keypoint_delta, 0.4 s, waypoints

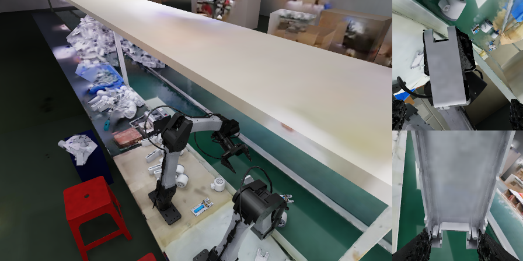R 259 818 632, -20 9 97, 81 -54 22, 40. L 206 732 683, 54 47 -70, 76 -64 15, 89. Camera 931, 0 61 79, 100 0 0

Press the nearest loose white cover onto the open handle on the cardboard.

R509487501537468512470509492 L500502498497499498502490494
